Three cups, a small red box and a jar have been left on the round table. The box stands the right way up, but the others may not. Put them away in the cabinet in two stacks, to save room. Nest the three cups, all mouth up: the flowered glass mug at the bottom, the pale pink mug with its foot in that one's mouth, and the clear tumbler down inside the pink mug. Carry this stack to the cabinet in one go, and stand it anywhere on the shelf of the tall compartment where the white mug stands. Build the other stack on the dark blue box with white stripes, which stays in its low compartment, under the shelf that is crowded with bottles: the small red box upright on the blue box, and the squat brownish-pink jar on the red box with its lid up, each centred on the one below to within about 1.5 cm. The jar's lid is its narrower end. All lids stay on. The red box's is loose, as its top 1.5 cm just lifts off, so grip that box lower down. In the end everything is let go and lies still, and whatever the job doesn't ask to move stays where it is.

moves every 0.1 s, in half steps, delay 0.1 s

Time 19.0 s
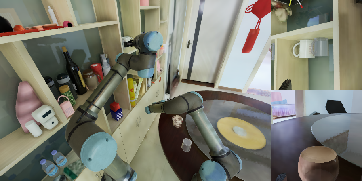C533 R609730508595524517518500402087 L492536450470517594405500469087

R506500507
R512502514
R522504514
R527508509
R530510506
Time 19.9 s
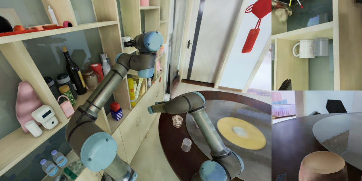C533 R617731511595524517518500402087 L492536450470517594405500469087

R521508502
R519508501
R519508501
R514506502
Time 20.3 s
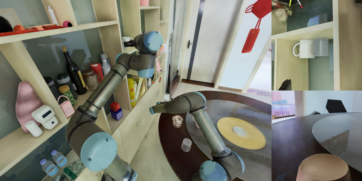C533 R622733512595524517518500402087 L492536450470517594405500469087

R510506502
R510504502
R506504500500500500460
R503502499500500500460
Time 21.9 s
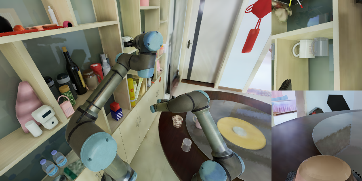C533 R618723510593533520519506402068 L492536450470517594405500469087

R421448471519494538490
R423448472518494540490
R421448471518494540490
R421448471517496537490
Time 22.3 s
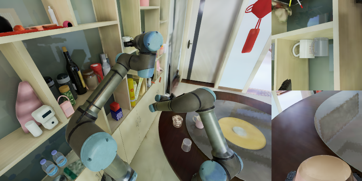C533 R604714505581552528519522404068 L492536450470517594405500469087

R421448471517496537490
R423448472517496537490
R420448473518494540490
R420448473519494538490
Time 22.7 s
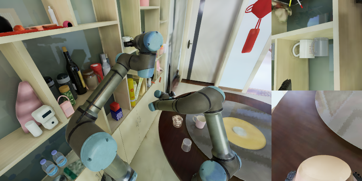C533 R590705500566566536514536408068 L492536450470517594405500469087

R421448471519496538490
R421448471519496538490
R421448471518496540490
R421448471516494539490
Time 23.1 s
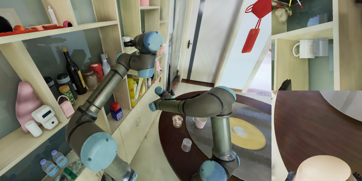C533 R577696495550574545507548412068 L492536450470517594405500469087

R421448471516494539490
R421448471517494537490
R421448471519496538490
R421446471519496538490
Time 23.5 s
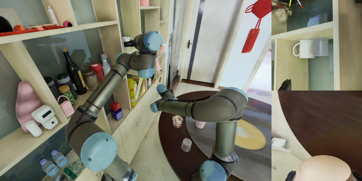C533 R562686489526579556495559419068 L492536450470517594405500469087

R419446470518496540490
R419446470517494537490
R421446471517494537490
R421446471517494537490
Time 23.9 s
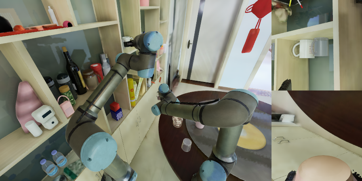C533 R549677485508576564484564425067 L492536450470517594405500469087

R421446471518496540490
R419446470518496540490
R422446469518494540490
R422446469517494537490
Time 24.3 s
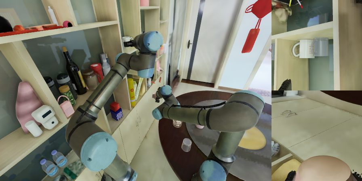C533 R535668479488568572469567432067 L492536450470517594405500469087

R422446469517494537490
R421446471517496537490
R422446469518494540490
R422446469517494537490
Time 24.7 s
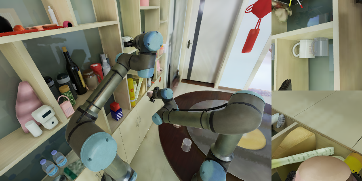C533 R519656473468552579454564439067 L492536450470517594405500469087

R422446469517494537490
R422448469517496537490
R437458476515496532490
R449468481511496524490
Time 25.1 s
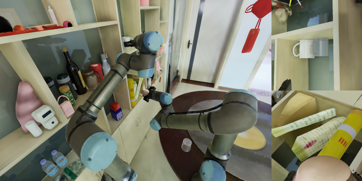C533 R507647469457536583442559444067 L492536450470517594405500469087

R473486491504498510490
R487496495
hold
hold
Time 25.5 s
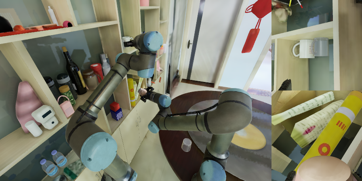C533 R502645467453530583439556445067 L492536450470517594405500469087

hold
R488496504500500504490
R454490516504498512490
R406486532504498526490
R360490543507496535490
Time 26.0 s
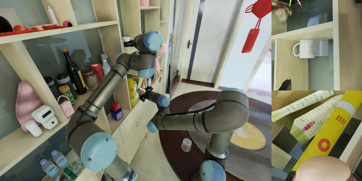C533 R497643469452527583436554445067 L492536450470517594405500469087

R330500544507494546490
R313516539507492551490
R309536526506488557490
R315560511505486556490
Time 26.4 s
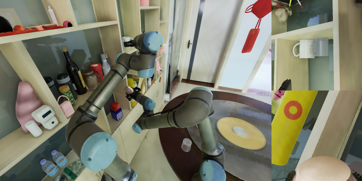C533 R462644477442504581424532444067 L492536450470517594405500469087

R335578496505486556490
R359588484503486551490
R393588477501486544490
R425576477499488532490
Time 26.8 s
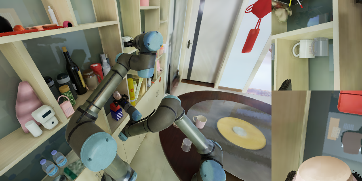C533 R437656475438484576422510438067 L492536450470517594405500469087

R456552481500492522490
R482526492501496509490
R496510498
hold
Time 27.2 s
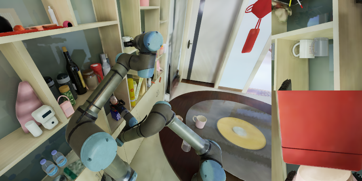C533 R429664472436476573424500434067 L492536450470517594405500469087

hold
hold
hold
hold
hold
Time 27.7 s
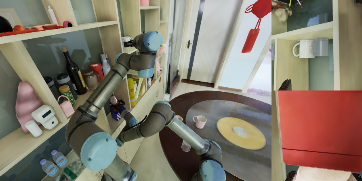C533 R429665473436476573424500434067 L492536450470517594405500469087

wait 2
R500502500
R498504499
R498504499
R498504499
R497504501
R497504501
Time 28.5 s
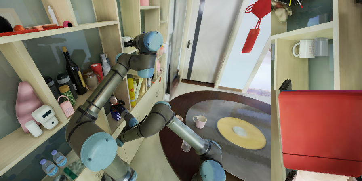C533 R429666473436476573424500434067 L492536450470517594405500469087

R497504501
R500502500
R500504500
R500504500
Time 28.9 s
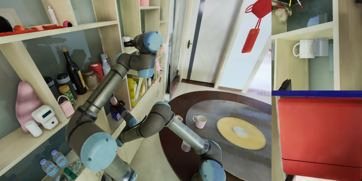C533 R429667473436476573424500434067 L492536450470517594405500469087

R499506502
hold
R497502501
hold
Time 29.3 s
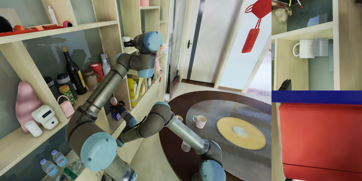C533 R429668473436476573424500434067 L492536450470517594405500469087

R498502499
R500502500
R500502500
R500504500
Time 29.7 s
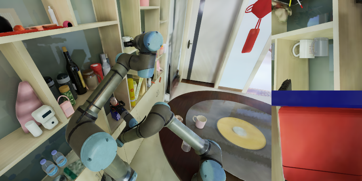C533 R429668473436476573424500434067 L492536450470517594405500469087

R498504499
R500500500
hold
hold
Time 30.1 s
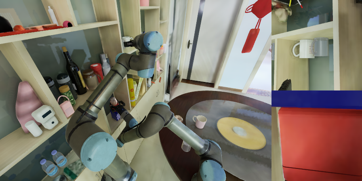C533 R429669473436476573424500434067 L492536450470517594405500469087

R500498500
hold
R500498500500500500520
R500496500500500500520
R500496500500500500520
R500498500500500500513
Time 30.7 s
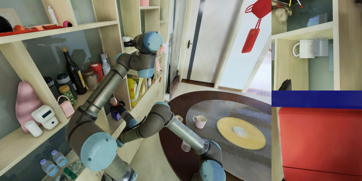C533 R429669473436476573424500434087 L492536450470517594405500469087

R509488489
R520478478
R539460464
R551452461
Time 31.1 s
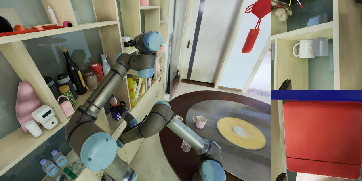C533 R432666470436476573424501434087 L492536450470517594405500469087

R556450465490496492500
R550456473482492481500
R549460477478488475500
R548462479478488475500
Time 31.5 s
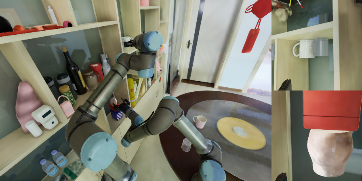C533 R442659464432489572427502431087 L492536450470517594405500469087

R548462479478488475500
R548460479478488475500
R551460478478486475500
R551462478478486475500
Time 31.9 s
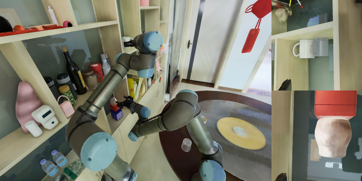C533 R451653461426511566434503425087 L492536450470517594405500469087

R551462478478488475500
R551462478478488475500
R551462478476488475500
R551462478476488475500
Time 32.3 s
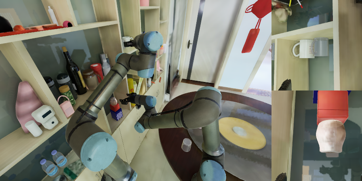C533 R460647457424533557440501420087 L492536450470517594405500469087

R530472485486492486500
R514484493495498496500
hold
hold
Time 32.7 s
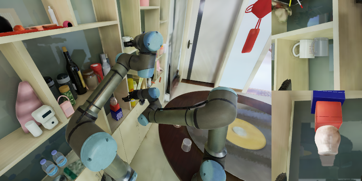C533 R464643455425541552443500418087 L492536450470517594405500469087

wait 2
R506502502
R523512507500498494500
R547526517504498486500
R574542525505498478500
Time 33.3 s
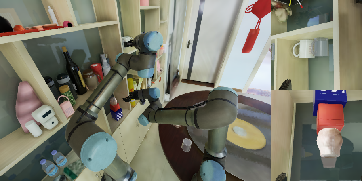C533 R467646456426543552444503418087 L492536450470517594405500469087

R599554528505496474500
R622566529502494468500
R645578526502492464500
R662586518499490461500
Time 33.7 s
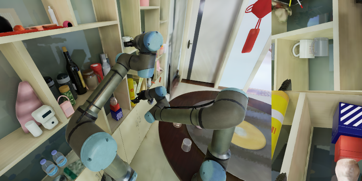C533 R488658461434556551448515416087 L492536450470517594405500469087

R678592505497488460500
R688596490495486461500
R696600472491484464500
R698600453488482467500
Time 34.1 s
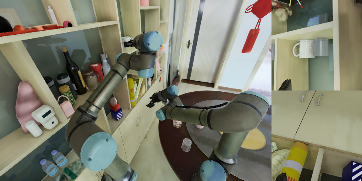C533 R522676460447573543461524411087 L492536450470517594405500469087

R695598434485480470500
R690594415484478476500
R677588399482478481500
R662582383481478488500
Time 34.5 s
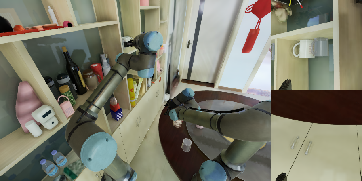C533 R553692448454584530475521405087 L492536450470517594405500469087

R643574376482478492500
R625568368483480499500
R603558368483482504500
R585550371485484509500
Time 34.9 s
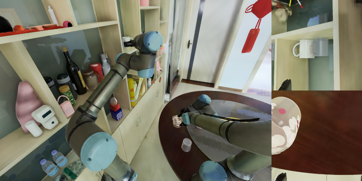C533 R582707421454588512490508401087 L492536450470517594405500469087

R566540378489486511500
R552534387493490512500
R535528400493492512500
R525522415495492513500
